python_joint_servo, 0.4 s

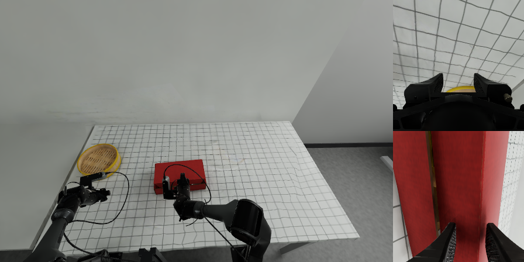R joints 61 101 -55 -75 46 26, 314 -27 104, 79 3 -61, 61 4 79, 26. L joints 13 67 -40 -1 45 0, 244 365 111, 35 10 -93, -26 96 0, 54. Camera -94 -61 910, 68 -4 -73, -4 -100 2
right.servo_j([1.071, 1.766, -0.963, -1.308, 0.801, 0.455])
right.gripper.move(0.026)
left.servo_j([0.235, 1.174, -0.697, -0.012, 0.784, -0.001])
left.gripper.move(0.054)

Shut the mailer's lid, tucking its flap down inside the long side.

right.servo_j([1.085, 1.773, -0.951, -1.331, 0.800, 0.492])
